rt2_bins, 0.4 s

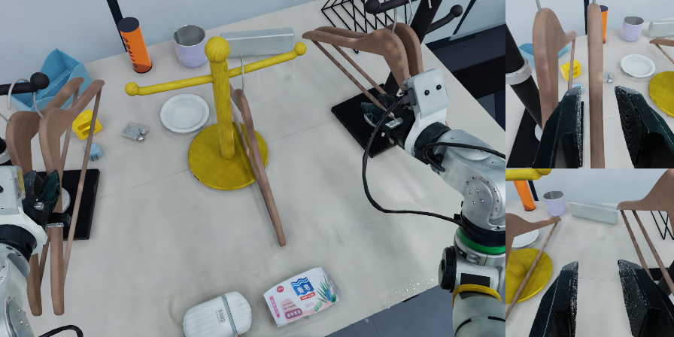R 394 -230 228, 94 18 -30, 18 -98 -3, 29. L 409 267 244, 93 -21 -31, -23 -97 -3, 24. Camera 82 75 697, 48 -16 -86, -31 -95 0

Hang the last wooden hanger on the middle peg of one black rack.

0 136 164 114 125 128 121 162 120 130 127 128 128 128 180
